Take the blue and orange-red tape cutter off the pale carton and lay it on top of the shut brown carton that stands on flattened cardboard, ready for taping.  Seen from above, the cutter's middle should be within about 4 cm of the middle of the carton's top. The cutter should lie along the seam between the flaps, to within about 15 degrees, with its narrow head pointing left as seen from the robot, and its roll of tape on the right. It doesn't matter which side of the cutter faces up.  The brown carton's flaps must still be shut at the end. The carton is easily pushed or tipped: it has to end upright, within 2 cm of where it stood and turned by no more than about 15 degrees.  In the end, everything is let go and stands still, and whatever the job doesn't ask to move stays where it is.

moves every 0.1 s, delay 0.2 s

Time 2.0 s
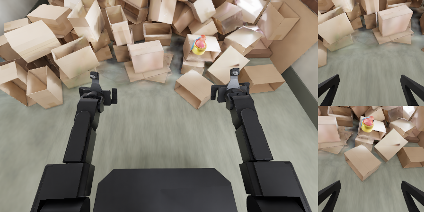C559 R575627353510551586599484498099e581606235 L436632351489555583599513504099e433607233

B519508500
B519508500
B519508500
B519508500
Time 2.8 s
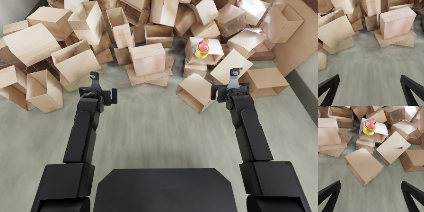C559 R575627353510551586599484498099e581606235 L436632351489555583599513504099e433607233

B519508500
B519508500
B519508500
B519508500
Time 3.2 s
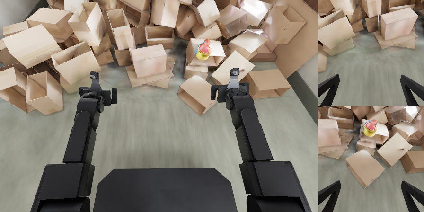C559 R575627353510551586599484498099e581606235 L436632351489555583599513504099e433607233

B519508500
B519508500
B519508500
B519508500
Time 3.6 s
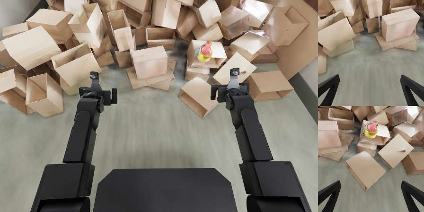C559 R575627353510551586599484498099e581606235 L436632351489555583599513504099e433607233

B519508500
B519508500
B519508500
B519508500
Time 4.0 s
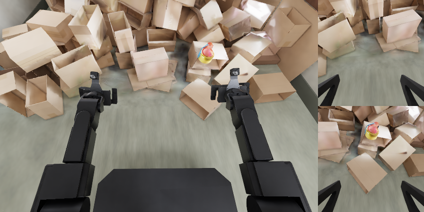C559 R575627353510551586599484498099e581606235 L436632351489555583599513504099e433607233

B519508500
B519508500
B519508500
B519508500
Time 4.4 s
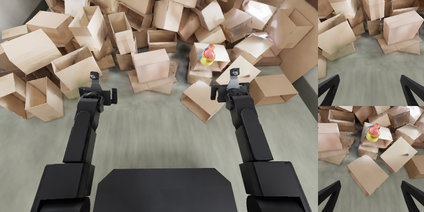C559 R575627353510551586599484498099e581606235 L436632351489555583599513504099e433607233

B519508500
B519508500
B519508500
B519508500
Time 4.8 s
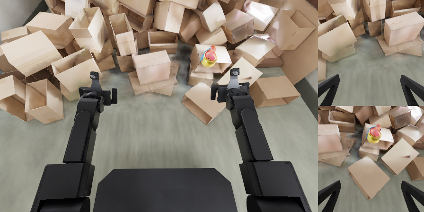C559 R575627353510551586599484498099e581606235 L436632351489555583599513504099e433607233

B519508500
B519508500
B519508500
B519508500
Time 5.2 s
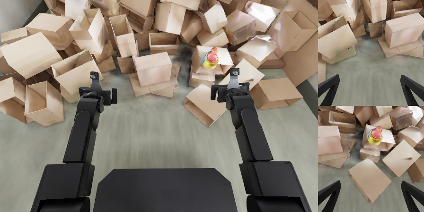C559 R575627353510551586599484498099e581606235 L436632351489555583599513504099e433607233

B519508500
B519508500
B519508500
B519508500
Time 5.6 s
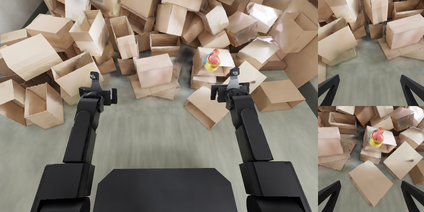C559 R575627353510551586599484498099e581606235 L436632351489555583599513504099e433607233

B519508500
B519508500
B519508500
B519508500
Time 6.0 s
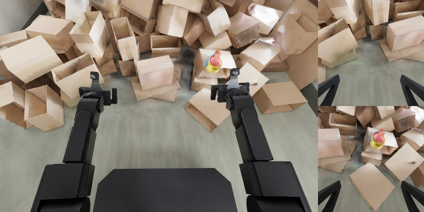C559 R575627353510551586599484498099e581606235 L436632351489555583599513504099e433607233

B519508500
B519508500
B519508500
B519508500
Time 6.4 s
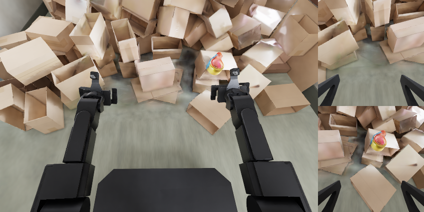C559 R575627353510551586599484498099e581606235 L436632351489555583599513504099e433607233

B519508500
B519508500
B519508500
B519508500
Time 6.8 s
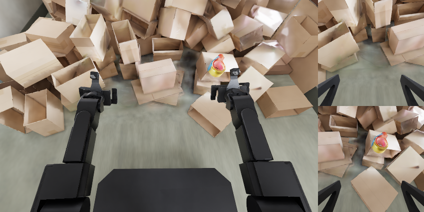C559 R575627353510551586599484498099e581606235 L436632351489555583599513504099e433607233

B519508500
B519508500
B518508500
B518508500
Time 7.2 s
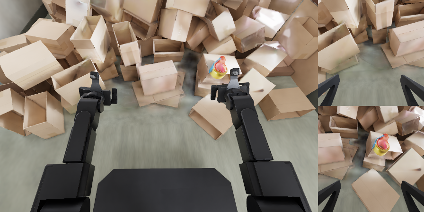C559 R575627353510551586599484498099e581606235 L436632351489555583599513504099e433607233

B518508500
B519508500
B519508500
B519508500
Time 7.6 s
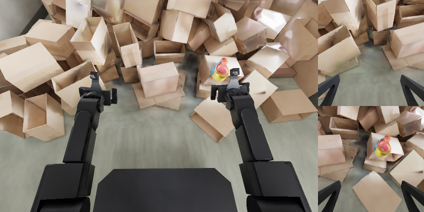C559 R575627353510551586599484498099e581606235 L436632351489555583599513504099e433607233

B519508500
B519508500
B519508500
B519508500
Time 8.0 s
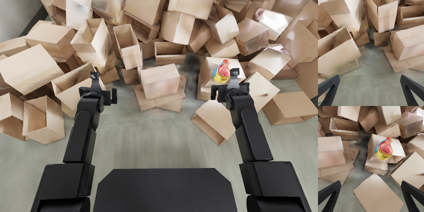C559 R575627353510551586599484498099e581606235 L436632351489555583599513504099e433607233

B519508500
B519508500
B519508500
B519508500
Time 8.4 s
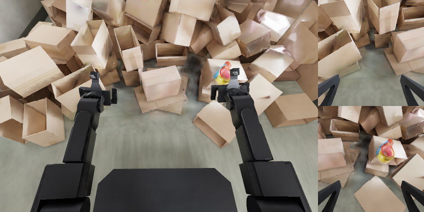C559 R575627353510551586599484498099e581606235 L436632351489555583599513504099e433607233

B519508500
B519508500
B519508500
B519508500
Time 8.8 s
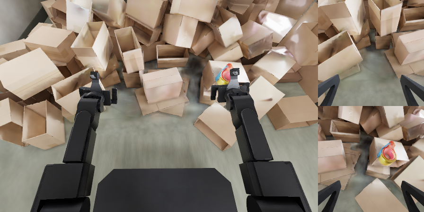C559 R575627353510551586599484498099e581606235 L436632351489555583599513504099e433607233

B519508500
B519508500
B519508500
B519508500
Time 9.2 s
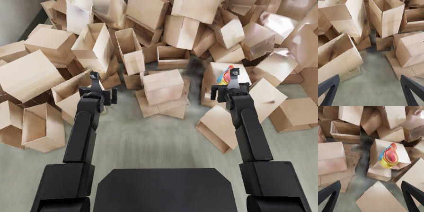C559 R575627353510551586599484498099e581606235 L436632351489555583599513504099e433607233

B519508500
B519508500
B519508501
B519508500
